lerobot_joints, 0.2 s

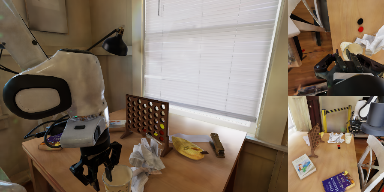R joints 1 -4 -26 -161 1 163 65, 367 -160 113, 11 0 -99, 99 -1 11, 37. Camera 181 -494 446, 70 67 -24, 70 -72 1
{"j1.pos": 0.9, "j2.pos": -4.4, "j3.pos": -26.1, "j4.pos": -161.2, "j5.pos": 1.4, "j6.pos": 162.7, "j7.pos": 64.8, "grip.pos": 42}

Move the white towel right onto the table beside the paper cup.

{"j1.pos": 2.0, "j2.pos": -1.7, "j3.pos": -26.3, "j4.pos": -160.9, "j5.pos": 5.0, "j6.pos": 165.5, "j7.pos": 62.3, "grip.pos": 42}
